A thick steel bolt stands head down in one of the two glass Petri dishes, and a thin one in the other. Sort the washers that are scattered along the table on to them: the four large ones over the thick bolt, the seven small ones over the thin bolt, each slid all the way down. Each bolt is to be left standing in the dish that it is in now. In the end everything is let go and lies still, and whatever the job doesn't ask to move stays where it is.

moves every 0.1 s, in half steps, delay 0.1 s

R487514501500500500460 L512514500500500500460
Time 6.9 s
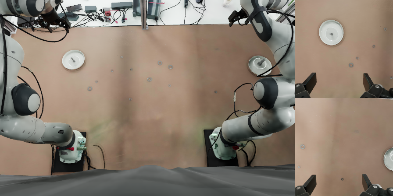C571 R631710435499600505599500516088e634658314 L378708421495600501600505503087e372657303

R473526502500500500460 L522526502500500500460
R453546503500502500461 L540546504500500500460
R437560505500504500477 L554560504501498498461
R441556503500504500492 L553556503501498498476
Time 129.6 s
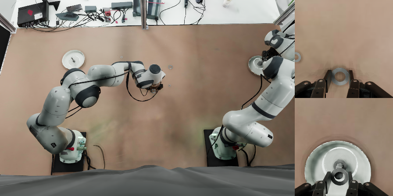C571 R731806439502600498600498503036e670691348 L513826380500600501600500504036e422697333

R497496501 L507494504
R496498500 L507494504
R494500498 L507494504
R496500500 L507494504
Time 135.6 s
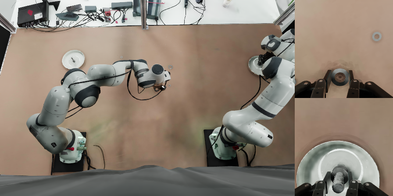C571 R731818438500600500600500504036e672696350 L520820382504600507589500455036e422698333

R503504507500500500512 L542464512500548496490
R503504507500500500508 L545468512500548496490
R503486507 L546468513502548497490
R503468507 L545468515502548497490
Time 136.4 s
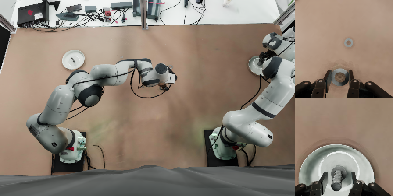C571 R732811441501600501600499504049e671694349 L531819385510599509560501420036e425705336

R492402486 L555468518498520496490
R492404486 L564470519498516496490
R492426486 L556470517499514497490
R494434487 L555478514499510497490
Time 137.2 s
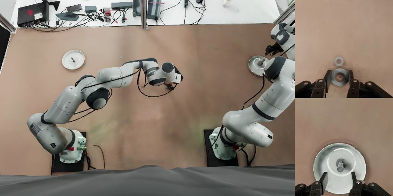C571 R731792441500600501600499504049e668686345 L541822387510599508554501416036e431717335

R497462486 L533478516498506496490
R497466486 L525478513498506496490
R498468485 L519476512
R498468485 L516476508
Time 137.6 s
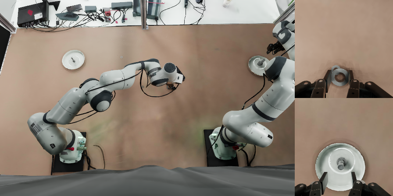C571 R731787441500600501600500505049e668685344 L545825389511599508553501415036e433724334

R498468485 L515476507
R498472485 L513474506
R498478485 L511474505
R498484485 L510474504
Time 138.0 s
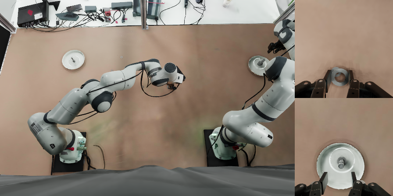C571 R731785441500600502600500505049e667684344 L546825389511599508553501415036e434726334

R498486485 L508474503
R499488487 L506474502
R498490492 L506474502
R499496494 L506474502
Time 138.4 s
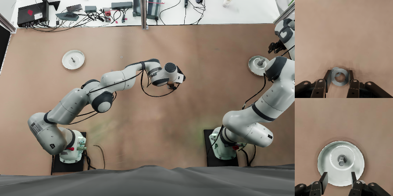C571 R731784440500600500600500504049e667683343 L546825390511599508553501415036e434727334

L507476500
L508482495
R501504498 L505488492
R501504498 L503496492
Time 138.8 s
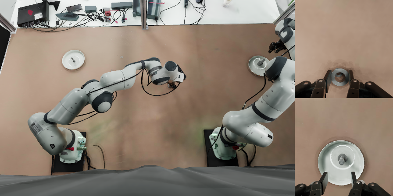C571 R731783439500600500600500504049e667683343 L547822390511599508551501414036e434727333

R501504498 L499500494
R501504498
hold
hold
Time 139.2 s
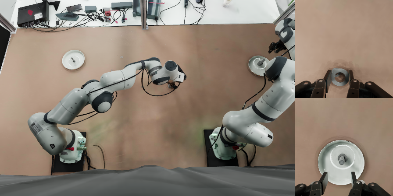C571 R731783439500600500600500504049e667683343 L547822390512599507551500414036e434727333

hold
hold
hold
hold
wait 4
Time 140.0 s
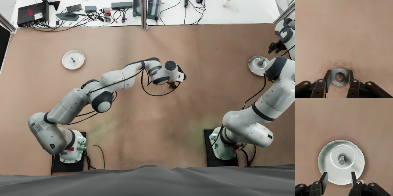C571 R731783439500600499600500504049e667683343 L547822390512599506551499414036e434727334

hold
L503498507
L505500515
L505500515
L505504518
L507512519
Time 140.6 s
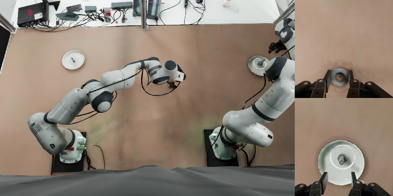C571 R731783439500600500600500504049e667683343 L546822390512599506551499414036e434727334

L508514517
L509518513
L511520509
L510518506
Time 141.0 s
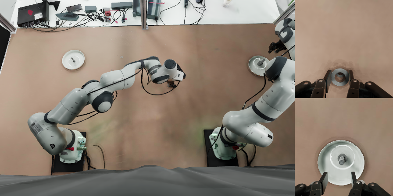C571 R731783439500600500600500504049e667683343 L546823392512599506551499414036e434728334

L511516505
L511514505
L514512504
L514512504
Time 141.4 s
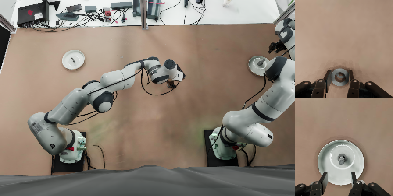C571 R731783439500600500600500504049e667683343 L546824392511599506551499414036e434729334

L514512504
L514512504
L514510504
L513508506
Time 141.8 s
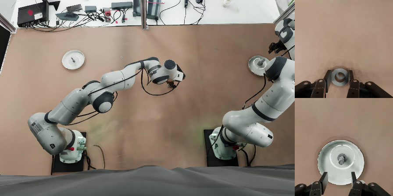C571 R731783439500600500600500504049e667683343 L546825392512599506551499414036e434730334

L511508505
L511508505
L511506505
L508506505
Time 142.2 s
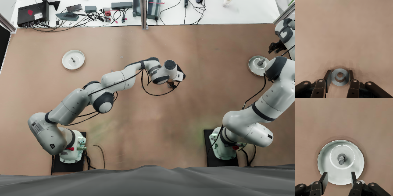C571 R731783439500600500600500504049e667683343 L546825392512599506551499414036e435731333

L507506507
L506506506
L501506506
L498506506
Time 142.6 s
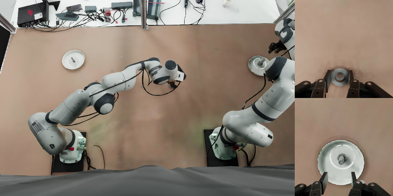C571 R731783439500600500600500504049e667683343 L548825392512599506551499414036e436733333

L497506505
L495506504
L496506502
L496506502
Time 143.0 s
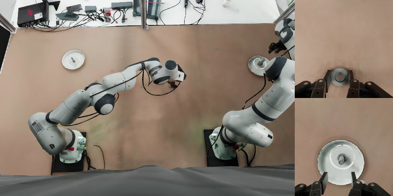C571 R731783439500600500600500504049e667683343 L548825392512599506551499414036e436733332

L496506502
L496506502
L494506501
L494506501
L494486501
L494468501
L494452501
L494436501
L494436501
L494440501
L491448499
L491456499
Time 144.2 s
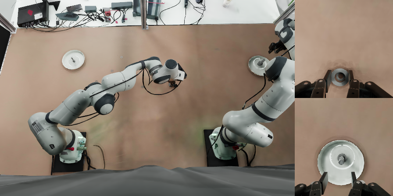C571 R731783439500600500600500504049e667683343 L548822393513599507551499414036e436732332

L490460496
L490460496
L490464496
L490472496
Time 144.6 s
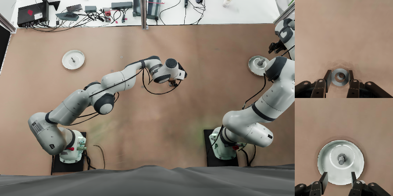C571 R731783439500600500600500504049e667683343 L548819394513599507552499414036e435730333

L491486492
L495500490
L498510489
L501512491
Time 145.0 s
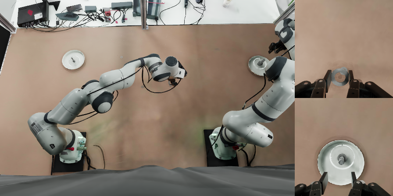C571 R731783439500600500600500504049e667683343 L547816393511599507551500414036e435727333

L505508496
L508502503
L508498505
L508498505
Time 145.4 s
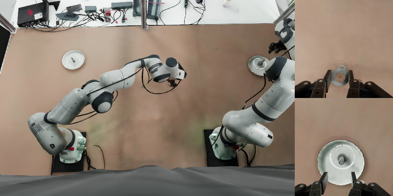C571 R731783439500600500600500504049e667683343 L546817392511599506551500414036e435727333

L507498504
L505498503
L504500500
L504500500
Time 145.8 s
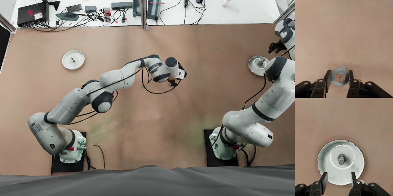C571 R731783439500600500600500504049e667683343 L547817392512599506551500414036e434727333

hold
hold
hold
hold
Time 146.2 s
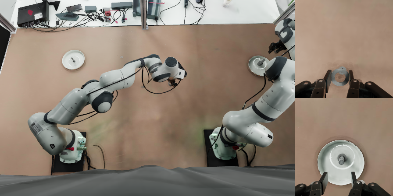C571 R731783439500600500600500504049e667683343 L547817393512599507551499414036e435727333

L500504500
L500504500
L500504500
L504518500
L509528501502500501490
L509528501
L507530500
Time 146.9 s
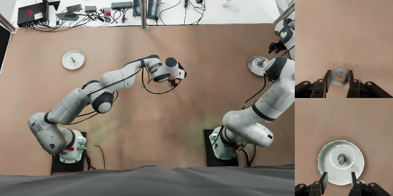C571 R731783439500600500600500504049e667683343 L548819392512599506552499414036e435729333

L504526500
L502518504
L501514506
L501512506
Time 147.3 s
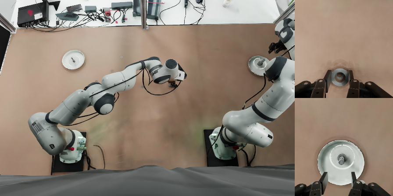C571 R731783439500600500600500504049e667683343 L548823392512599506552498415036e436733332

L501510506
L501510506
L501510506
L500508504
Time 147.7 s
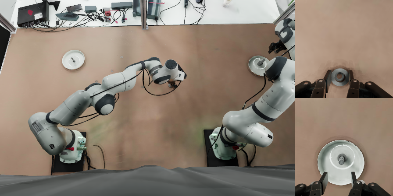C571 R731783439500600500600500504049e667683343 L548824392512599505553498415036e436734332

L500506504505502503490
L500506504505502503490
L498508506505504503490
L497510505505504503490
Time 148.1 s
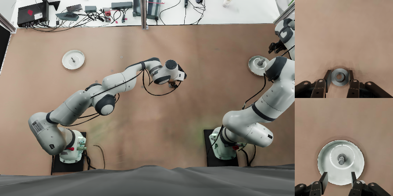C571 R731783439500600500600500504049e667683343 L549825392513599506553498415036e436735332

L497510505505504503490
L495510504505504503490
L495510504505504503490
L495510504505504503490
L495510504505504503490
L495510504505504503490
L495510504505504503490
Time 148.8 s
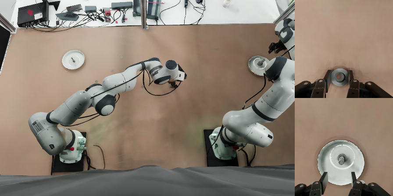C571 R731783439500600500600500504049e667683343 L549825392513599506553498415036e436735332

L495510504
L495510504
L495510504
L495510504
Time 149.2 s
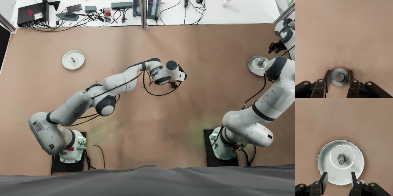C571 R731783439500600500600500504049e667683343 L549825392512599507552500415036e437735331

L495510504
L495510504
L495510504
L495512504
L495514504
L495514504
L495514504
L495514504
L495514504
L495514504
L495514504
L495514504
L495514504
L495514504
L495514504
L495514504
L495514504
L495514504
L495514504
L495512504
L495510504
L495510504
L495510504
L495510504
L495510504
L495510504
L495510504
L495510504
L495510504
L495510504
L495510504
L495508504
L495508504
L495508504
L495508504
L495508504
L495508504
L495508504
L495508504
L495508504
L495508504
L495508504
L495508504
L495508504
L495508504
L495508504
L495508504
L495508504
L495508504
L495494504
L495480504499500502490
L476458508499492502490
L456438513499486502490
L429432519499482502490
L406426521499480502490
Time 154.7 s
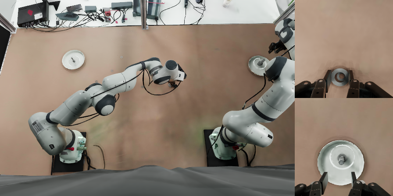C571 R731783439500600500600500504049e667683343 L547824394512599508554500416036e435733332

L389430517501480503490
L379440511500480504490
L375450503500480504490
L375456499500480504490
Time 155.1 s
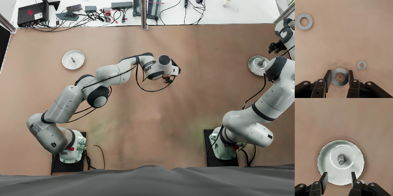C571 R731783439500600500600500504049e667683343 L534819401511599509561500421036e427716339

L407460490499486502490
L408460491499486502490
L407460493500484500490
L400460498500482500490
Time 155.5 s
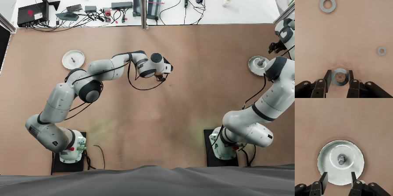C571 R731783439500600500600500504049e667683343 L523818403510599509565500424036e420707341

L419460493500484500490
L413458495500484500490
L411456495500482500490
L400456498501480498490
